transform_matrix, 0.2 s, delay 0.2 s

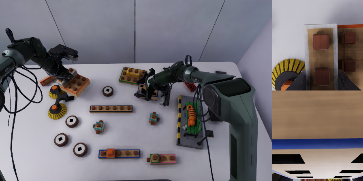R 451 -53 42, 14 69 -71, -98 19 -1, 63. L 476 275 102, 19 -13 -97, -48 -88 2, 31. Camera 2 -33 704, 55 -1 -83, -2 -100 0
right matrix: -0.129 -0.982 0.140 0.451 -0.696 0.190 0.693 -0.053 -0.707 -0.008 -0.707 0.042; gripper: 0.063
left matrix: 0.856 -0.479 0.194 0.476 -0.461 -0.878 -0.131 0.275 0.233 0.023 -0.972 0.102; gripper: 0.031

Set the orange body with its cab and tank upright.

right matrix: -0.129 -0.982 0.139 0.451 -0.695 0.189 0.693 -0.053 -0.707 -0.007 -0.707 0.042; gripper: 0.023
left matrix: 0.829 -0.499 0.253 0.445 -0.483 -0.867 -0.124 0.335 0.281 -0.020 -0.959 0.148; gripper: 0.000
